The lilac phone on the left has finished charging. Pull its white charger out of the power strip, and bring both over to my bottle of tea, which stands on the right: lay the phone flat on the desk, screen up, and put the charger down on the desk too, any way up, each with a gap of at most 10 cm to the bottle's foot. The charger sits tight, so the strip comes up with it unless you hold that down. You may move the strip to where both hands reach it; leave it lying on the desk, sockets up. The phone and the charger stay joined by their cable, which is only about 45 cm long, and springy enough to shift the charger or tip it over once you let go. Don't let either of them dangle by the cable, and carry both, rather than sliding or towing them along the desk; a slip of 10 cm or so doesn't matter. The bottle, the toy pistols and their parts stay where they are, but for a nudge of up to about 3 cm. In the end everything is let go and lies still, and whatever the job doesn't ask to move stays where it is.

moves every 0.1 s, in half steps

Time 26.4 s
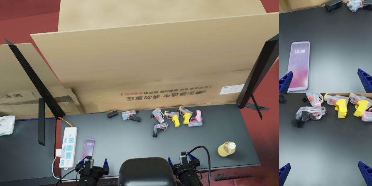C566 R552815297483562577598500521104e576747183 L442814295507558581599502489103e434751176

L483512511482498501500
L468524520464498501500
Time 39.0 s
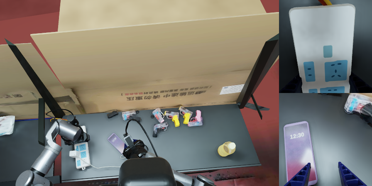C566 R482827318459571557581500558051e568775251 L415829318499600505598500519068e394746258

R437508487500476500539
R441508488500476500524e487490545
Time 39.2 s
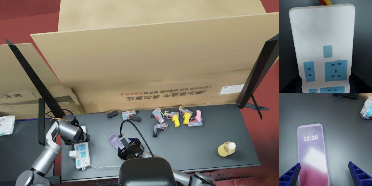C566 R475828316453571553576501565078e566775254 L415829318499600505598500519068e394746258

R454506493500480500509e491488543
R468506496502486498500
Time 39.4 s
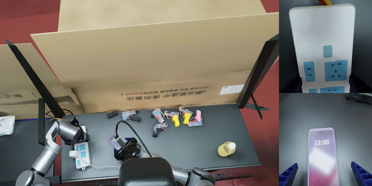C566 R471828316450570550572501570083e565774258 L415829318499600505598500519068e394746258

R484506497500494498500
R492502497
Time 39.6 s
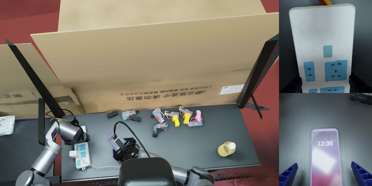C566 R469828315449571549570501571083e564774259 L415829318499600505598500519068e394746258

R500500500
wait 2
R498518504
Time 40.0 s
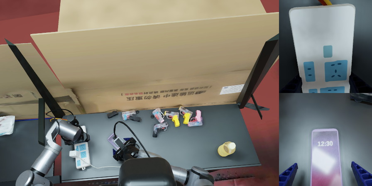C566 R469829316449571549570501571083e564774259 L415829318499600505598500519068e394746258

R495536508502498498500
R495538508
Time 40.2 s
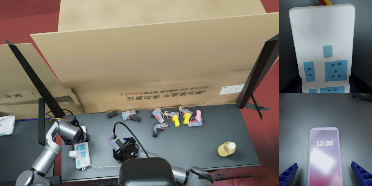C566 R469833316449571550570500572083e563774259 L415829318499600505598500519068e394746258

R496530504
R498522502e499496514
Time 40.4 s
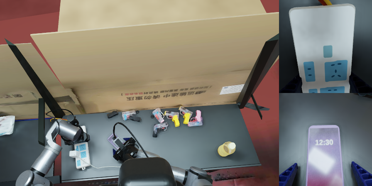C566 R468836317449571550570500572083e562774260 L415829318499600505598500519068e394746258

R500520500e503494516
R502510502500498498460
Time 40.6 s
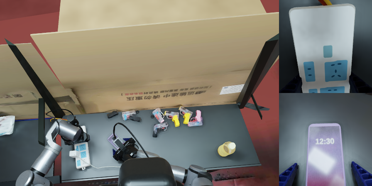C566 R468837317449571549570500572076e563773261 L415829318499600505598500519068e394746258

R502504500500500500460
R500500500502500500460
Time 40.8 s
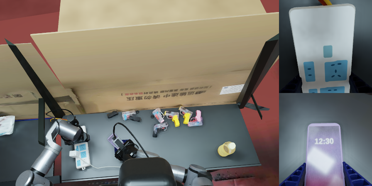C566 R468837317449571550570500572056e563773261 L415829318499600505598500519068e394746258

R500502498500500500460
R500502500500500500460
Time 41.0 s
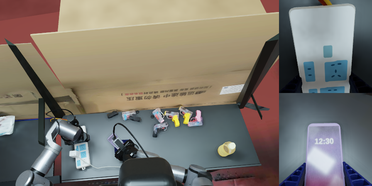C566 R468837317449570550570499572056e563773261 L415829318499600505598500519068e394746258

R502502500500500500460
hold
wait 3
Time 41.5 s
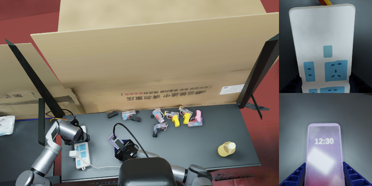C566 R468837317449570550570499572056e563773261 L415829318499600505598500519068e394746258

R510478501
R520454501
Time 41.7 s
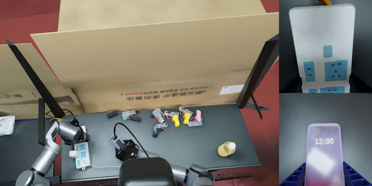C566 R470836316450571549570499572056e565773261 L415829318499600505598500519068e394746258

R540442507500512502490
R555444510502522502490
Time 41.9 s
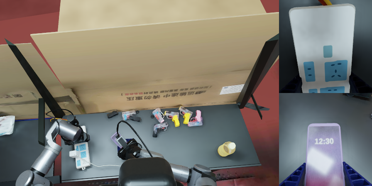C566 R475830317453571552574499568056e568773260 L415829318499600505598500519068e394746258

R580470506502534502490
R594486505500544502490
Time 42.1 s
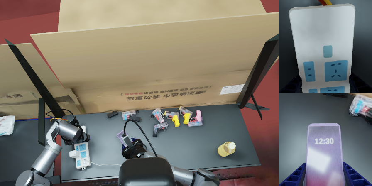C566 R485828318461571559583499556056e571774255 L415829318499600505598500519068e394746258

R604496502498546500490 L520500499500494500490
R600494505500544502490 L542500501500486500490
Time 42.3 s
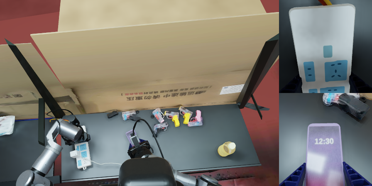C566 R496828319471571564591500542056e574774249 L417828318498600505597501523068e395747258

R602496506502544502490 L572502501500480498490
R604496506502546500490 L584502500500476500490
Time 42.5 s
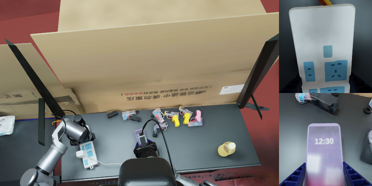C566 R507828319482570569597500526056e576775243 L425829318498600505595501532068e398750260

R604496504500546500490 L594500499500476500490
R602496506500544502490 L598500501500474498490
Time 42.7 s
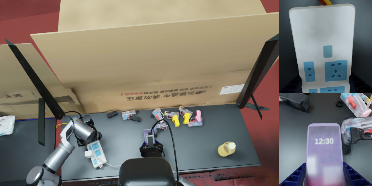C566 R518828319494571571600500509056e577775239 L435828318497600504591501542068e402753263

R604494506500544502490 L598500501500474498490
R608496506500546500490 L596500499500474500490
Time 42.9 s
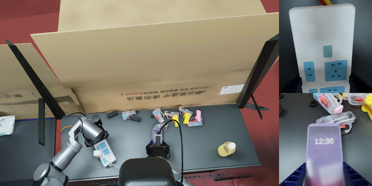C566 R529828320505571570600500493056e577775235 L444828318497600504586501551068e408756266

R606496508502546500490e490502469 L596500499500472500490
R602496506502546500490e488502475 L598500499500472500490e553508536
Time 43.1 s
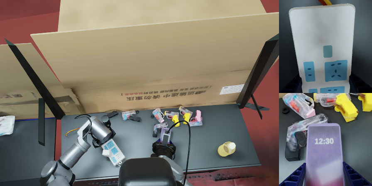C566 R540828320517570569597500476056e577775232 L454828318496600504579500561068e414758269

R604496504500546500490 L596500501500474500490e553502538
R606494506500546500490 L594502501500474500490
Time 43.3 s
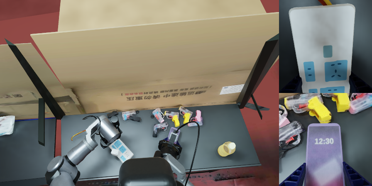C566 R551827321528571565592500460056e576775231 L464828319496600504573500569068e420758272

R606496506500546500490 L596502499500472500490
R606498506500546500490 L596502499500472500490
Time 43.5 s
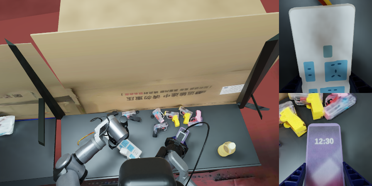C566 R562827321539571559584500445056e575775231 L474828319495600504564500577068e428760275

R602498506502546500490 L594502499500472500490e566494529
R596494507502544500490 L590504499498472500490e564486531
